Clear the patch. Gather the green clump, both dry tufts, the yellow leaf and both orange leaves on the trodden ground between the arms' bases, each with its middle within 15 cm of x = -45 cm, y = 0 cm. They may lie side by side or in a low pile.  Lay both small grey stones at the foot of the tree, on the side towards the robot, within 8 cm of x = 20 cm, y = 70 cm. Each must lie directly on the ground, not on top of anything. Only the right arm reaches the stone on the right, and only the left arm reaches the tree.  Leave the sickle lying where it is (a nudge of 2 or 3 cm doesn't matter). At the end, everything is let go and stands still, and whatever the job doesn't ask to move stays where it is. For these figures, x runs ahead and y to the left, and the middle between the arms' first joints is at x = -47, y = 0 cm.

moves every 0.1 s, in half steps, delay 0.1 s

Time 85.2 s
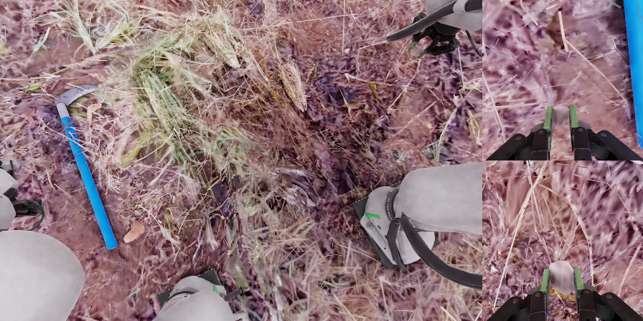C578 R623698373496600497573501432032e613564281 L359708262503600500599498513023e440571223

R333444459499478480490 L395466633501538503490
R337456450500478478490 L386492640499538502490
R341460445502480479490 L378510643500538500490
R346458438504480480490 L376522642502538501490
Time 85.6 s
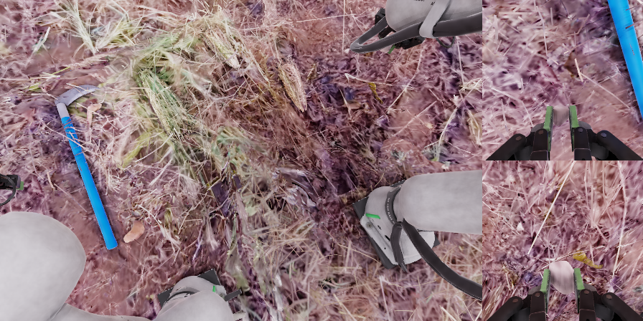C578 R595692370504600498581496442032e607562272 L348701279501600498600499496023e436576229

R353456432506478481490 L377528640504538500490
R359454422507476481490 L394552626505538498490
R364454415507472481490 L410574613505540498490
R371458401509468484490 L426592593508540497490
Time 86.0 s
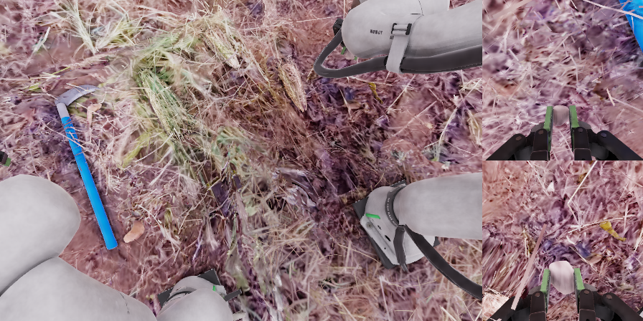C578 R570688360510600502589492454032e603561265 L335707295500600496598500479023e427589240

R377464393508466486490 L436598578508538497490
R389472380507460488490 L443588561508538497490
R397478370506456490490 L445572551510538497490
R409484356504450491490 L451552543512538498490
